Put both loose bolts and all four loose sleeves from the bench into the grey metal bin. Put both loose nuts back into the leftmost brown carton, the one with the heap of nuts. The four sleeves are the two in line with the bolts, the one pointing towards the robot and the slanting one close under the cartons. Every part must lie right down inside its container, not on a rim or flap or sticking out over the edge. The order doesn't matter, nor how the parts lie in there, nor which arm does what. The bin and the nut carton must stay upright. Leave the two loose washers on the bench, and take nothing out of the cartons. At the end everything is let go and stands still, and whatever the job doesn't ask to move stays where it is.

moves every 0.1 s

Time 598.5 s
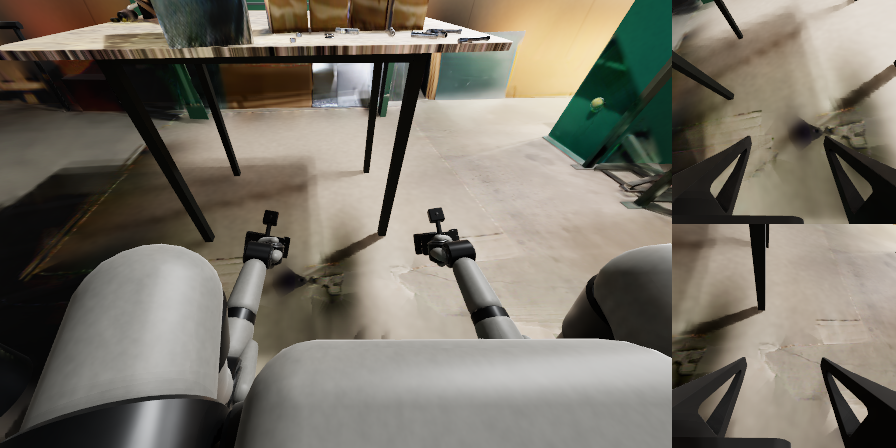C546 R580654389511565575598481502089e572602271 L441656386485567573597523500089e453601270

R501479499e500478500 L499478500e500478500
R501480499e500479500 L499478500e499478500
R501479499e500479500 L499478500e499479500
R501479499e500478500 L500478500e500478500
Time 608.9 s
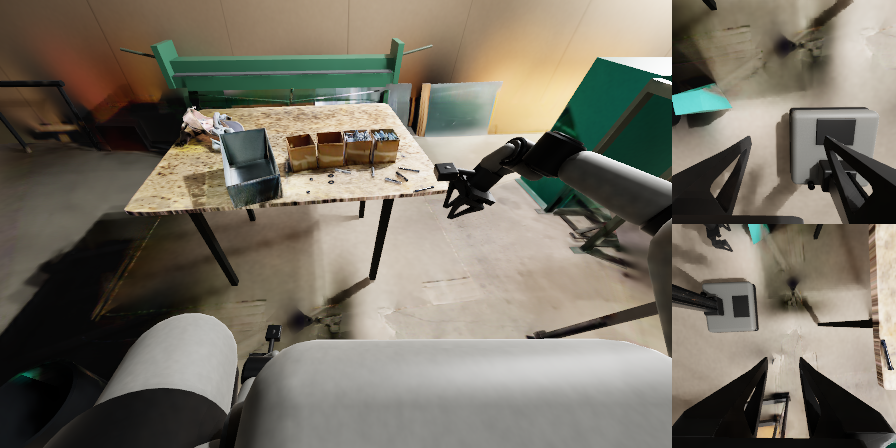C545 R571599361466594502502499600037e614545273 L452710298496596528600504498089e460605225

R501475491495489497500 L506531450491499497500
R502478492496492497500 L506527456493499497500
R502481493498494498500e501476501 L505525459493499498500
R501489495499496499500e500478500 L505522464494499498500
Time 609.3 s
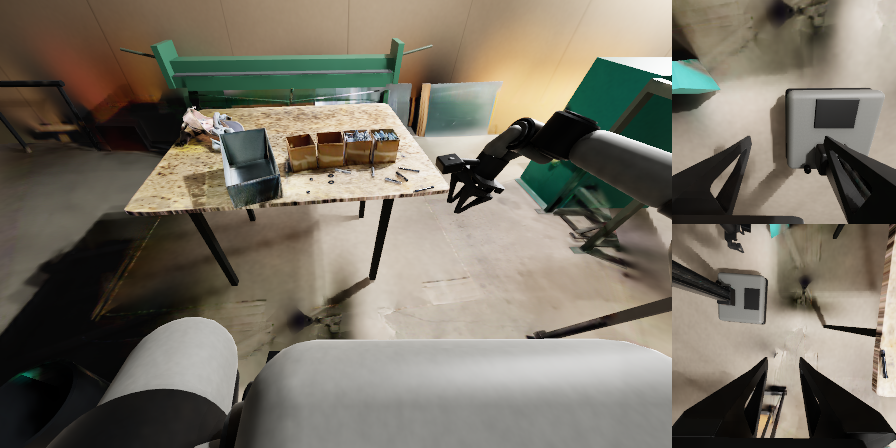C545 R571592358469595493491504599037e614539274 L454720281499598517600501499089e462605223

R503493500 L505519468495499498500
R504496504 L503510483
R502500501 L501503492
L501500500
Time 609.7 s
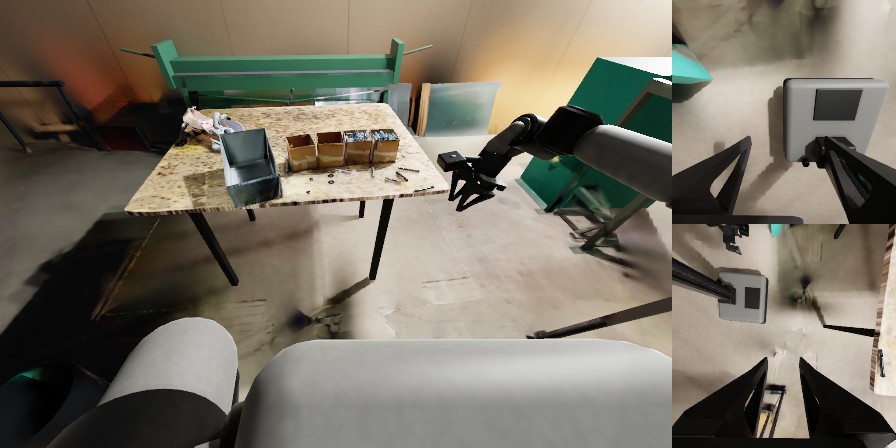C545 R571591358470595494490503599037e614536274 L454724275500599514600500500089e462605223

hold
hold
hold
hold
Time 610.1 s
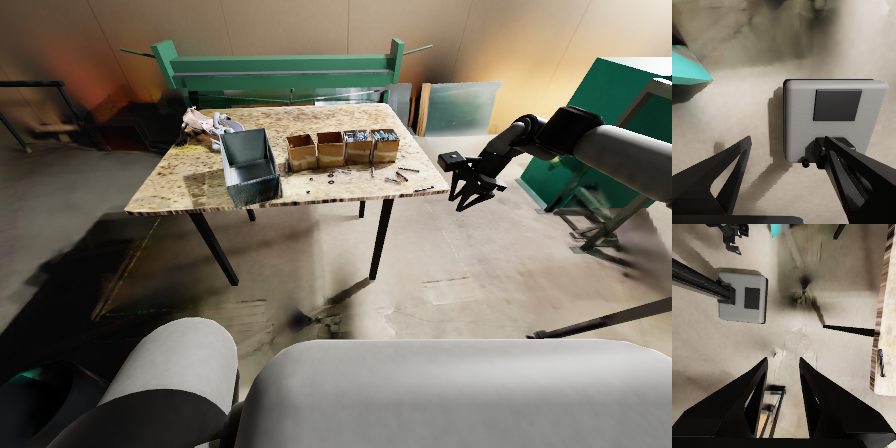C545 R572591358469595494490503599037e614536274 L455724276500599514600500500089e462605223

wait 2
B505501500
B510502501
B514504502
B518505503
B519505503
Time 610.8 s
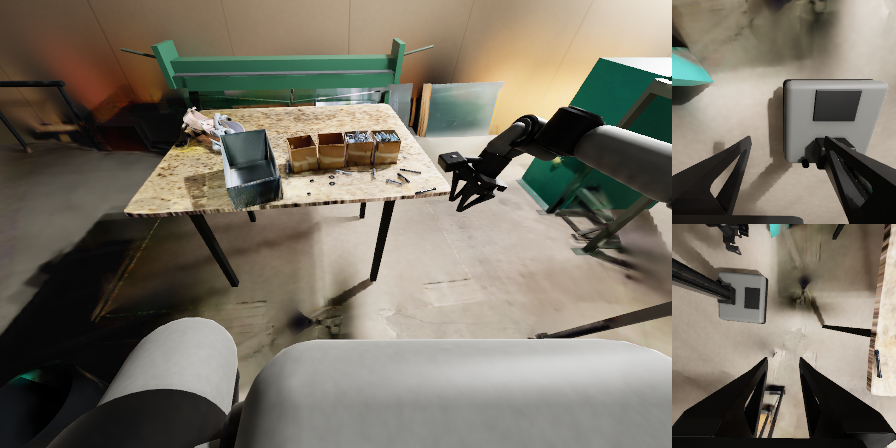C546 R574599360470595494489503599037e617544277 L458732277500599514600500501089e466613224

B519505503
B519505503
B519506503
B519506503
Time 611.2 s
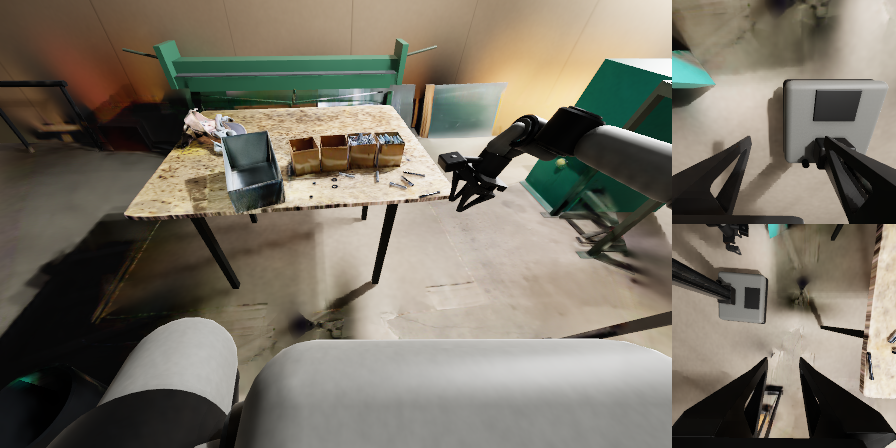C546 R571596360470595494490503599037e614541276 L455729276500599514600500501089e463610224

B519506503
B519505503
B518505503
B518505503
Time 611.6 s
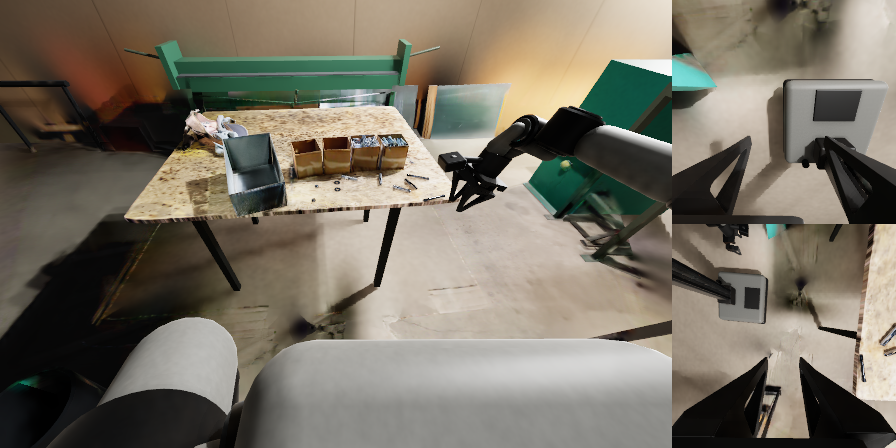C546 R574593359470595494490503599037e617538274 L457726276500599514600500500089e465607223

B518506503
B519506503
B519506503
B519505503
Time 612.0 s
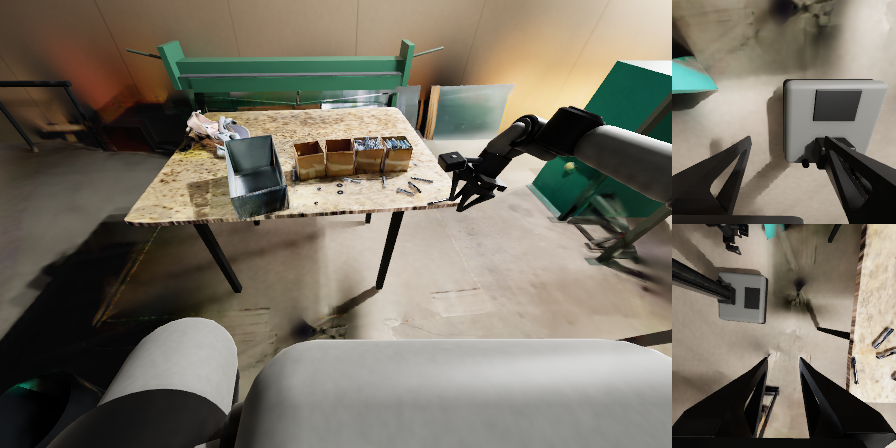C546 R573597357470595494490503599037e616542273 L456730274500599514600500501089e465611222

B519505503
B519505504
B519505504
B519506503
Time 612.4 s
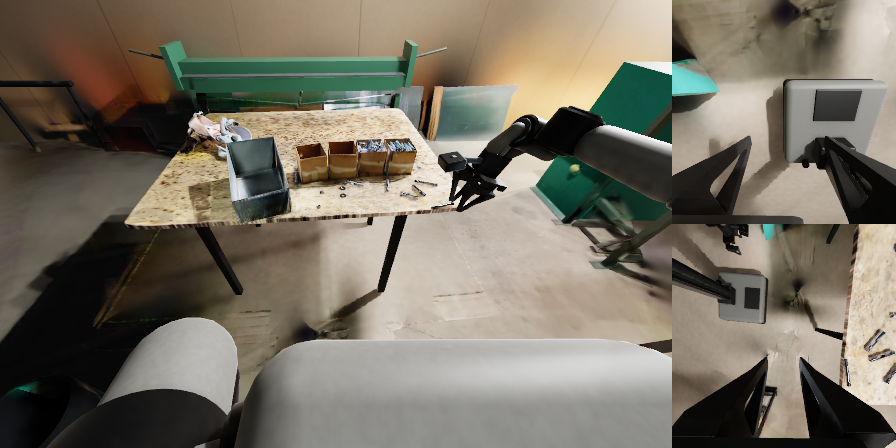C546 R572596360470595494490503599037e616541276 L456729276500599514600500501089e464610223

B519506503
B518506503
B518506503
B518505503
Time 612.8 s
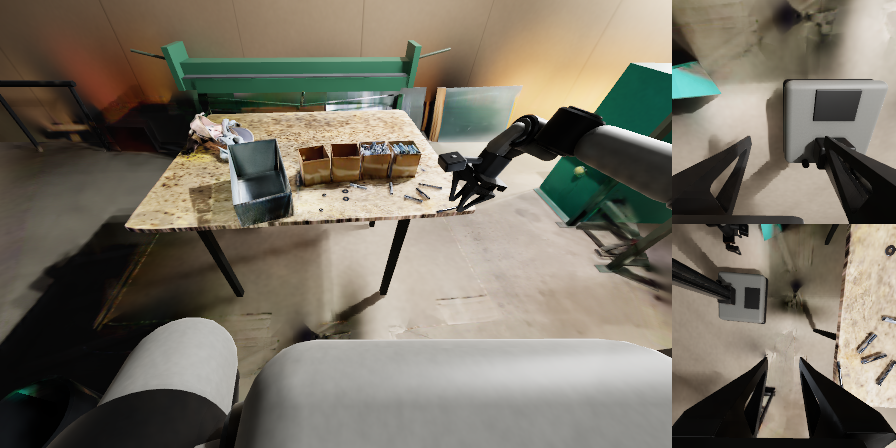C545 R574596361470595494489503599037e617542277 L458730277500599514600500501089e466610224

B519505503
B519505503
B519505503
B519506503
